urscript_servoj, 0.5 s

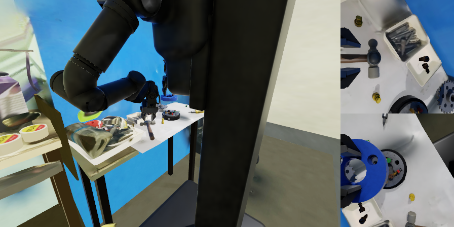R joints 65 -118 -32 -137 16 12 53, 272 -219 155, 2 2 -100, 45 89 2, 50. L joints -15 40 -68 -129 74 47 66, 220 15 69, 44 -24 -86, -57 -82 -6, 35. Camera -402 537 393, 62 -70 -35, -75 -66 0
servoj([1.1394, -2.0659, -0.5591, -2.3839, 0.2842, 0.2114, 0.9337]) # right
rq_move(136) # right
servoj([-0.2687, 0.6942, -1.1898, -2.2539, 1.2920, 0.8214, 1.1486]) # left
rq_move(171) # left

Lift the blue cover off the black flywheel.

servoj([1.3306, -2.0752, -0.6946, -1.8769, 0.3537, -0.1828, 0.7893]) # right
rq_move(236) # right
rq_move(170) # left
